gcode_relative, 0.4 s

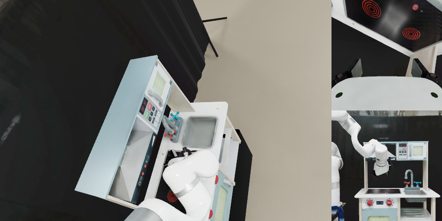R 304 196 126, -5 74 -67, -87 -36 -33, 89. Camera 150 -251 888, 42 54 -73, 27 -84 -46

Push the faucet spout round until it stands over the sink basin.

G91 G1 X57.2 Y34.7 Z8.3 A9.6 B14.1 C-16.8 S88.8
